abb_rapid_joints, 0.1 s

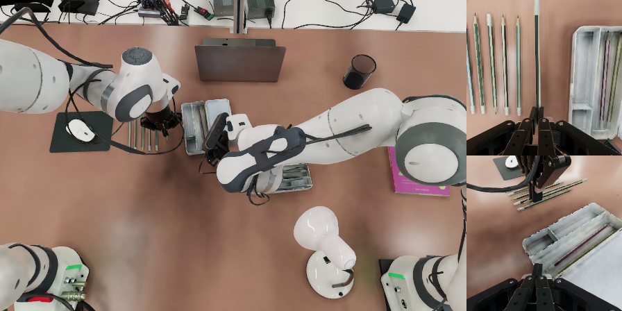R joints 30 51 36 -110 37 200 -64, 395 105 40, 25 62 -74, 93 -37 1, 1. L joints -25 19 -7 -130 2 146 -44, 447 246 63, -5 0 -100, 18 -98 0, 6. Camera -23 14 965, 39 0 -92, 3 -100 1
T_ROB_R: MoveAbsJ [29.7,51.0,36.1,-110.2,37.3,200.3,-63.9], vmax, fine, tool0;
T_ROB_R: g_MoveTo 0.6;
T_ROB_L: MoveAbsJ [-24.8,18.9,-7.1,-129.8,2.2,145.8,-43.8], vmax, fine, tool0;
T_ROB_L: g_MoveTo 5.6;

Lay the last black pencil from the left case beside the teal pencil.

T_ROB_R: MoveAbsJ [29.5,52.3,36.3,-109.6,36.6,200.7,-64.0], vmax, fine, tool0;
T_ROB_R: g_MoveTo 0.2;
T_ROB_L: MoveAbsJ [-24.8,18.7,-6.1,-133.7,4.6,150.9,-42.5], vmax, fine, tool0;
T_ROB_L: g_MoveTo 0.3;
